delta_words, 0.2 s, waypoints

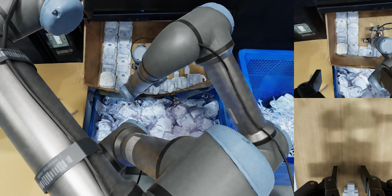R -39 909 807, 3 88 48, 100 2 -8, 37. L -233 371 532, -1 86 52, 100 3 -4, 88. Camera 856, -3 83 56, 100 3 0

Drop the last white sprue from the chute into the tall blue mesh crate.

R down 2 near 3 tipaway 0 L right 0
